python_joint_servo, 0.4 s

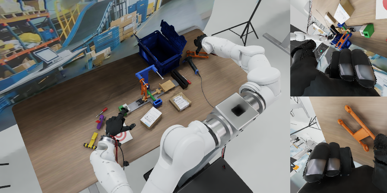R joints -34 -41 12 -47 -32 17 14, 562 -538 66, 3 3 -100, -77 64 -1, 67, tips -39 -102 194, -32 -190 195, -19 -128 102, 4 -122 105, 16 -120 95. L joints 126 -34 -102 -98 4 -52 -6, 317 254 216, -14 -93 -33, 98 -17 8, 67, tips -39 94 196, -38 180 201, -21 118 118, -1 114 120, 10 115 110. Camera -109 453 1187, 43 -31 -85, -58 -81 0
right.servo_j([-0.597, -0.714, 0.209, -0.819, -0.551, 0.291, 0.241])
right.gripper.move(0.067)
right.move_thumb(-0.039, -0.102, 0.194)
right.move_index(-0.032, -0.190, 0.195)
right.move_middle(-0.019, -0.128, 0.102)
right.move_ring(0.004, -0.122, 0.105)
right.move_little(0.016, -0.120, 0.095)
left.servo_j([2.200, -0.600, -1.774, -1.711, 0.065, -0.916, -0.100])
left.gripper.move(0.067)
left.move_thumb(-0.039, 0.094, 0.196)
left.move_index(-0.038, 0.180, 0.201)
left.move_middle(-0.021, 0.118, 0.118)
left.move_ring(-0.001, 0.114, 0.120)
left.move_little(0.010, 0.115, 0.110)

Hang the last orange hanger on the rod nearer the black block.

right.servo_j([-0.609, -0.748, 0.208, -0.762, -0.548, 0.271, 0.218])
right.gripper.move(0.062)
right.move_thumb(-0.038, -0.103, 0.194)
right.move_index(-0.031, -0.189, 0.195)
left.gripper.move(0.070)
left.move_index(-0.037, 0.180, 0.201)
